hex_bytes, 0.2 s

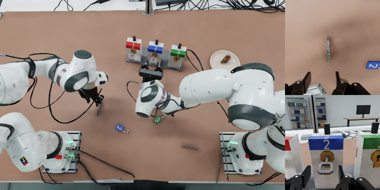R 47 908 509, 17 23 96, 98 4 -19, 58. L -295 920 262, -12 95 -30, 93 1 -36, 52. Camera 1043, -2 95 32, 100 2 0

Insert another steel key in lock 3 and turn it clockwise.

96683A72582164F7C058D8087FF8A680080080069D
